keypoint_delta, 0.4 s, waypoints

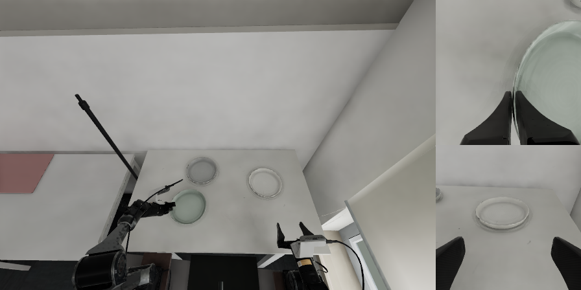R 283 773 209, -4 25 97, 100 0 4, 88. L -257 857 320, 31 88 35, 91 -38 16, 3. Camera 921, -2 76 65, 100 2 0

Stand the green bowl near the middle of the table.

L634490579517500473525497483
